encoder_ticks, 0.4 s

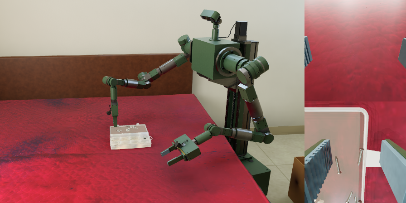R joints 148 -79 -124 -58 39 104 34, 575 -237 29, 2 8 -100, -19 -98 -8, 46. L joints -63 -90 102 -130 20 37 -16, 464 391 91, 93 -1 -38, -1 -100 1, 86. Camera 983 1618 874, -32 -88 -34, -94 34 0
3737,1149,642,1392,2494,3226,2434,46,1329,1027,3213,570,2274,2467,1870,86

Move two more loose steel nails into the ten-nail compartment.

3729,1145,663,1389,2475,3231,2426,46,1326,1032,3212,567,2271,2471,1870,86
